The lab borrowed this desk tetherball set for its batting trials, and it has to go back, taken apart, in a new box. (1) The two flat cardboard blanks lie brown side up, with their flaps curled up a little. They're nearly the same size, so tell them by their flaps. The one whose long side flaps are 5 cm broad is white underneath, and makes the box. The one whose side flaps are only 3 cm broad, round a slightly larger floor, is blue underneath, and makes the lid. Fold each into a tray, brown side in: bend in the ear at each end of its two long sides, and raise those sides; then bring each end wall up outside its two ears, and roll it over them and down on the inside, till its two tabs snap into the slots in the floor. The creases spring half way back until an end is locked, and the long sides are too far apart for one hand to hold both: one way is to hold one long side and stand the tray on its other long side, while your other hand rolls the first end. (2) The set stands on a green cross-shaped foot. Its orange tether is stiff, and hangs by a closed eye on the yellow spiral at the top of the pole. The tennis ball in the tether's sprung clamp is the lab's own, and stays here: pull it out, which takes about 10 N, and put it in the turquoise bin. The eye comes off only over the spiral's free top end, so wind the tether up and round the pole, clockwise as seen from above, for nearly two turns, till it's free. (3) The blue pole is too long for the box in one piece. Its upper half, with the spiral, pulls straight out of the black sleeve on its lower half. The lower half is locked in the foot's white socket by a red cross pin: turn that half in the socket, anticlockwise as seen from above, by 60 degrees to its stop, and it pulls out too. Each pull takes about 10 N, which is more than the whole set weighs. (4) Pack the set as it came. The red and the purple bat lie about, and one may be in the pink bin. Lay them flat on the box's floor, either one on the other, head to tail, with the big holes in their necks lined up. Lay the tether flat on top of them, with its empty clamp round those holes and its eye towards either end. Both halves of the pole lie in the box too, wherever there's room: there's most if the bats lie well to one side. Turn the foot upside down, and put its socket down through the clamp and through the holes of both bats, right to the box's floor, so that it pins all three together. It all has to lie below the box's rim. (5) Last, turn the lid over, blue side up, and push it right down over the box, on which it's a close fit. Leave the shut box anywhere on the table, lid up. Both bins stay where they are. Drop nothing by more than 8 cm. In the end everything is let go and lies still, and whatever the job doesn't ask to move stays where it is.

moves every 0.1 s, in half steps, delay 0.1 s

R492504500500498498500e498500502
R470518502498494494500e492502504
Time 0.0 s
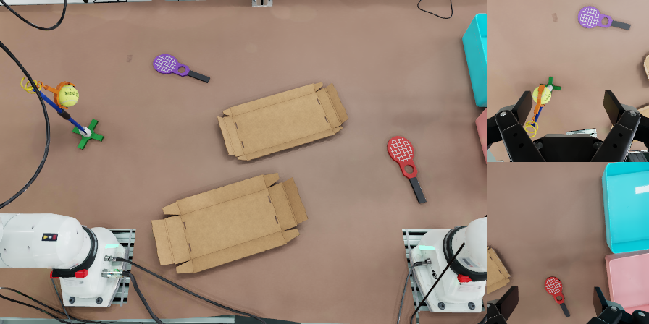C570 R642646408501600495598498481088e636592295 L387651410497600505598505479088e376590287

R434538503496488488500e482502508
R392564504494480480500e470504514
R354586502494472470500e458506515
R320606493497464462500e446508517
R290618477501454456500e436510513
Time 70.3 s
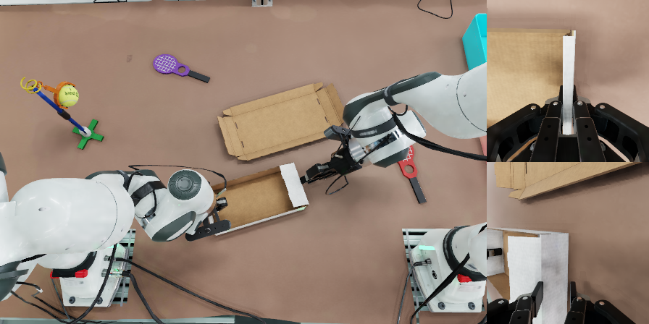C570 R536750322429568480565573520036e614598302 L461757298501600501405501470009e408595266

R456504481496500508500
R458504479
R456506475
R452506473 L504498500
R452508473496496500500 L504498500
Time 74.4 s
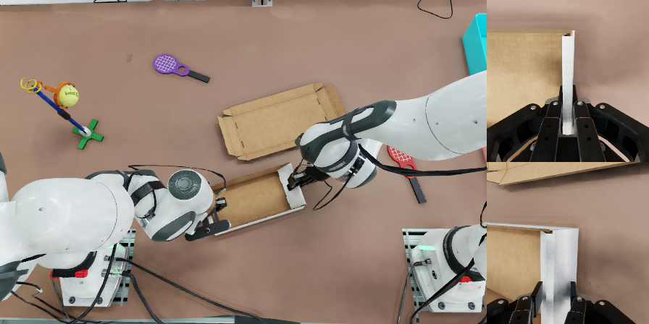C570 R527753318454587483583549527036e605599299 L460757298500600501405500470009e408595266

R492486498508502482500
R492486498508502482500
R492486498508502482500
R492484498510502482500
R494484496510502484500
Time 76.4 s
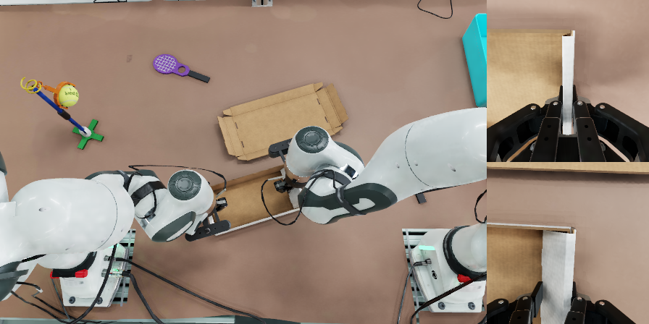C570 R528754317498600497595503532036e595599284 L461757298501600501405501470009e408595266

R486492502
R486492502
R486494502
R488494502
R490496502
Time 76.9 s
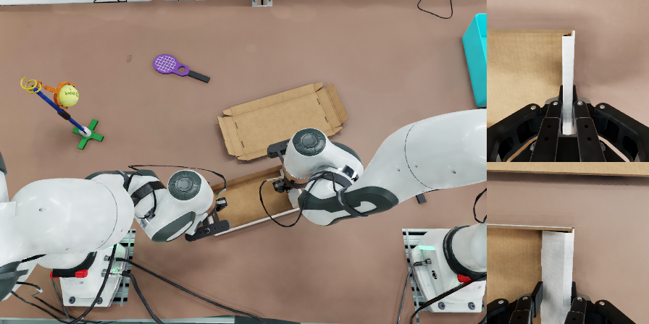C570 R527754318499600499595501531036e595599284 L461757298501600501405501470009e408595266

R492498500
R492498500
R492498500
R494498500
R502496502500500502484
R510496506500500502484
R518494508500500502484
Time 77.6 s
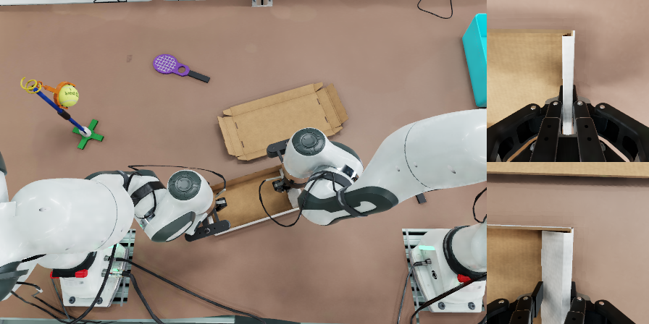C570 R528754318500600499595501531028e595599284 L460757298500600501405501470009e408595266

R514490504 L504498502
R516490502 L504498500
R516490502 L504498500
R516490502 L504498500
R516496502 L504498500
R518502502 L504498500
R518502500 L506498500
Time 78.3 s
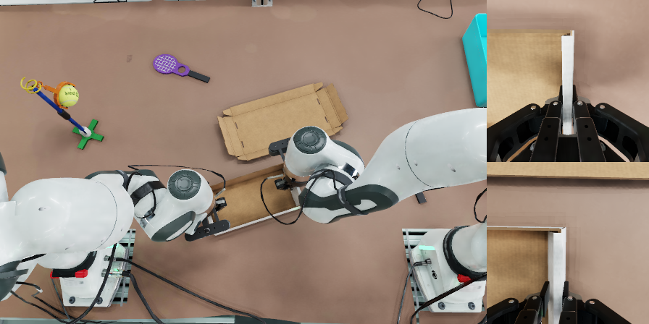C570 R528754319500600499595501530020e595599284 L460757298500600500405500469009e408595266

R518508500 L504498500
R518512500
R516512500
R514510500
R514510498
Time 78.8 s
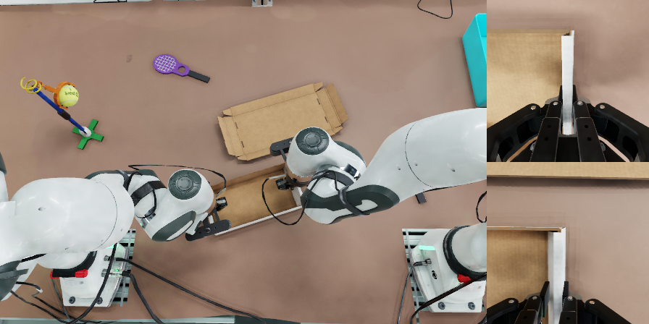C570 R529755319499600500595501530020e595599284 L461757298501600500405501470009e408595266

R514510498
R514510498
R514510498
R512508498
R510506498
R508506496
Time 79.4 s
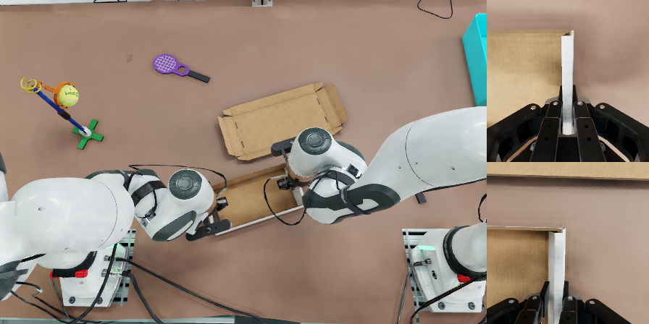C570 R530755320498600500595502531020e595600285 L461756298501600501405501470009e408595266

R506504496 L496502500
R506504496 L494502500
R504502498 L494502500
R504502498 L494502500
R504502498 L494502500
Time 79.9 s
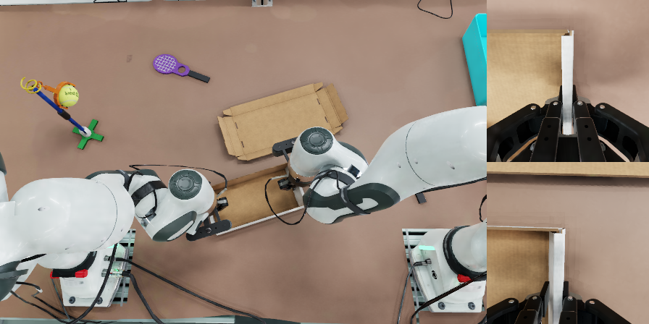C570 R530756320498600499595502531020e595600285 L462756298501600501405501470009e408595266

R504502498 L494502500
L494502500
L494502500
L494502500
L494502500
L494502500
L494502500
L494502500
L494502500
L494502500
L494502500
L494502500
R502500500500500498480 L494502500
R502500500500500498480 L494502500
R502500500500500498481 L494502498
R500500500500500500490
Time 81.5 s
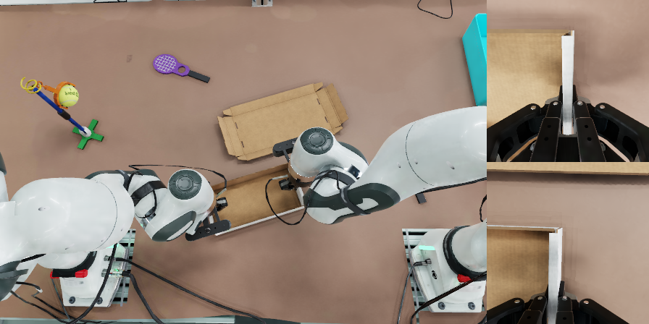C570 R531756319498600499595502531010e595600285 L461757298501600501405501470009e408595266

R500500500500500500490
R500500500500500500490
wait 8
R500500502500500500530
R500500502500500500530
R500500502500500500530
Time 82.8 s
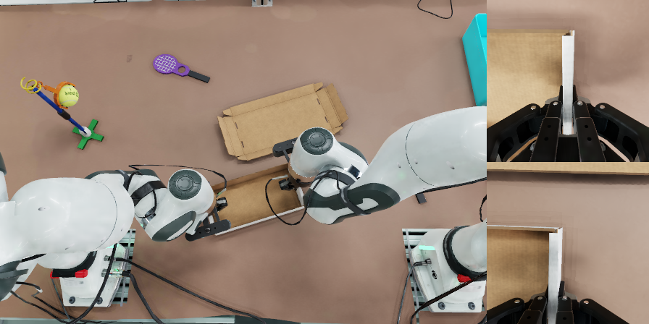C570 R531756319498600499595502531015e595600285 L461757298500600500405501470009e408595266

R496498502500500500519 L504498500
R490494506500500502506 L506498500
R488492506 L506498500
R488492506 L506498500
R488492506 L506498500
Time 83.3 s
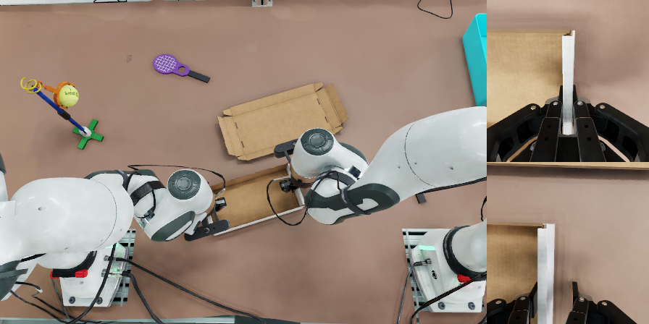C570 R532757319499600498595501531040e595600285 L460757298500600500405500470009e408595266

R490492504 L506498500
R494494502 L506498500
L506498500
L506498500
R502470500 L506498500
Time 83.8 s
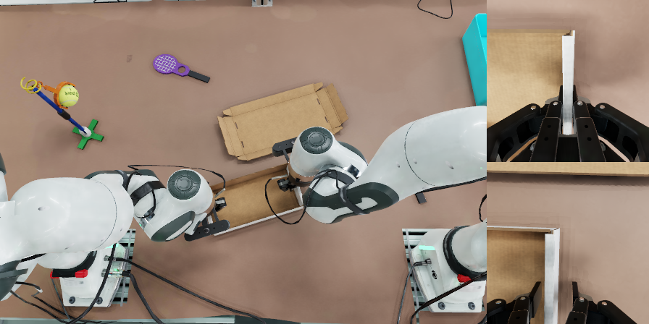C570 R531756319498600499595502531040e596599285 L460757298500600500405500470009e408595266

R502440500 L506498500
R504410500 L506498500
R506412500 L506498500
R526410504508492498500 L506498500
R546414513512484494500 L506498500
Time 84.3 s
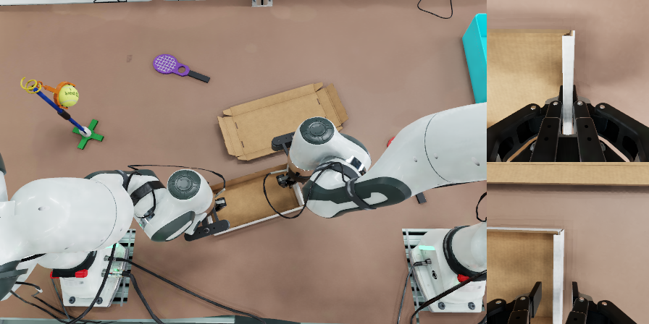C570 R529747320498600497595503531040e602596283 L460757298500600500405500470009e408595266

R560422515516480492500 L506498500
R578434517520474490500 L506498500
R590446521522470490500 L506498500
R580462515520474492500 L504498500
R576472517522470492500
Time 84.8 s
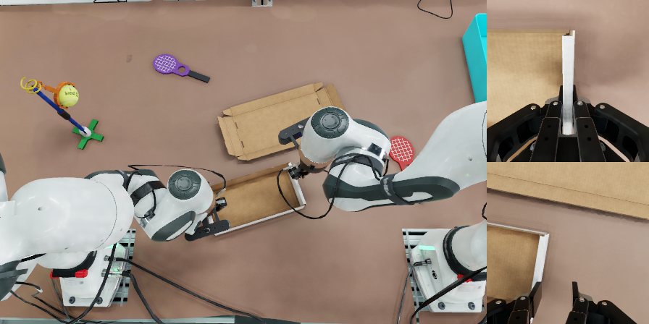C570 R539734326502600505589495546040e615591280 L460757298500600500405501470009e407595266

R572476523524462490500
R558482521524464492500 L500486502
R542486519520470494500 L498472506
R530488516518472496500 L494460506
R522490516518472496500 L490454500
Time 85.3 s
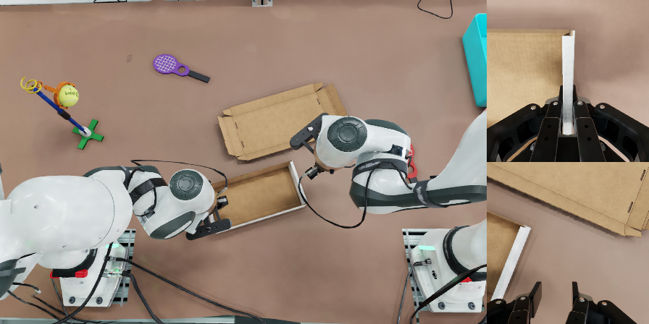C570 R548731330506598518577484562040e623589278 L462755300500600503404501471009e405594267

R518494514518472496500 L482452494492500500491
R514496514518472496500 L476452492490500500491
R510496512516472498500 L476452492488498498491
R506496510516474498500 L478450494488498496491
R502498512518470498500 L472454516488498496491
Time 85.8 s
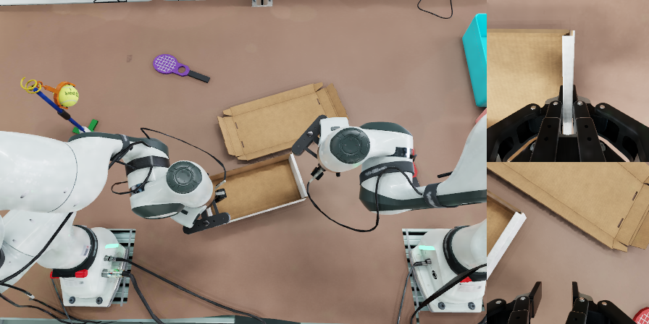C570 R551731333508596527565475571040e624589278 L460746303499600505404500471009e392590277

R500500512520466498500 L463456541490498498491
R498502512520466498500 L459462555492498498491
R496506510520468498500 L457470565494500498491e409508551
R492508508518468498500 L457474571e419510543
R490510506518468498500 L457478573
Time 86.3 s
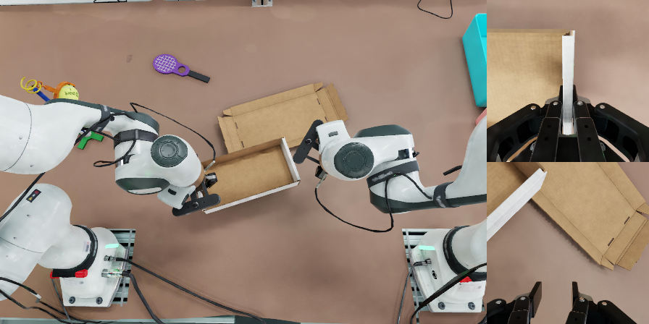C570 R551731337505592538548464580040e624589278 L454740314500600502405501469009e376590288

R490512502514476500500 L471482554
R490516502512476500500 L467482558
R488518502514474498500 L461484563
R486522504516470498500 L451484573
R486522498510478498500 L461486557
